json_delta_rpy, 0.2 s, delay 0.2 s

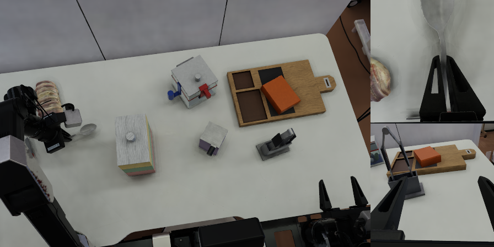R 122 -336 141, 100 -4 1, -4 -99 -11, 84. L 376 376 48, 4 -26 -96, -98 -21 1, 9. Camera 71 65 922, 32 -5 -95, -15 -99 0

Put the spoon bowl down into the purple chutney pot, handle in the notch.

{"right": {"position": {"x": 18.8, "y": -1.2, "z": 15.9}, "rotation": {"roll": 0.3, "pitch": 4.4, "yaw": -0.6}, "grip": 0.36}, "left": {"position": {"x": -1.0, "y": -9.5, "z": 11.3}, "rotation": {"roll": -2.0, "pitch": 1.8, "yaw": 6.7}, "grip": 0.00}}
